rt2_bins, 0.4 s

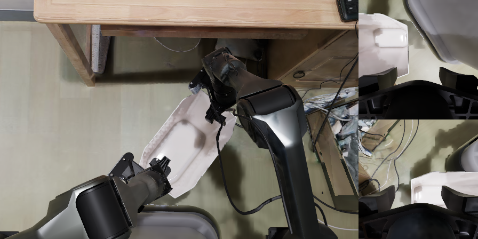R 333 -232 -190, -32 -31 -89, -78 62 7, 84. L 127 4 -180, -5 9 -100, -79 60 9, 85. Camera 151 0 850, 15 -8 -99, 0 -100 8

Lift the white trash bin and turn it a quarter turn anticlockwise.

0 129 129 128 128 127 127 1 128 128 128 127 129 127 0
